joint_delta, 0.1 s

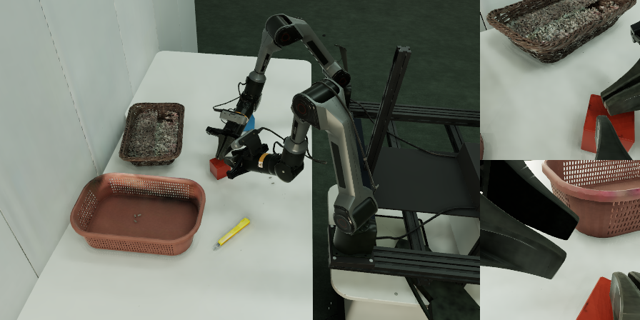R joints 23 130 -53 -53 -59 12, 361 7 76, 34 89 -32, 93 -36 0, 3. L joints -43 114 -28 -8 -59 3, 321 46 106, 75 -53 -41, -58 -81 0, 30. Camera 215 966 968, 6 -73 -69, -100 -9 1

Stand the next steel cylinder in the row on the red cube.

R485529479480451503498 L481525487475500502501
